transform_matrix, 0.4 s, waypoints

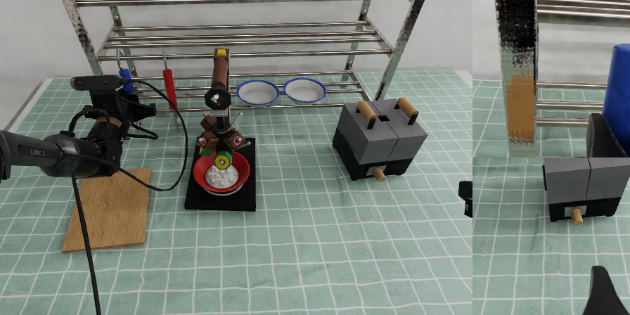R 228 -296 217, 79 0 -61, 0 -100 0, 31. L 558 249 155, 99 0 -11, 0 -100 1, 20. Camera 0 29 528, 69 -2 -72, -3 -100 -1
right matrix: 0.608 0.000 0.794 0.228 -0.003 -1.000 0.002 -0.296 0.794 -0.003 -0.608 0.217; gripper: 0.031
left matrix: 0.110 -0.002 0.994 0.558 0.007 -1.000 -0.002 0.249 0.994 0.007 -0.110 0.155; gripper: 0.020

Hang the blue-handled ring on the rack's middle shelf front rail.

right matrix: 0.608 0.000 0.794 0.228 -0.006 -1.000 0.005 -0.295 0.794 -0.008 -0.608 0.217
left matrix: 0.122 -0.012 0.992 0.558 0.008 -1.000 -0.013 0.250 0.992 0.009 -0.122 0.152; gripper: 0.000
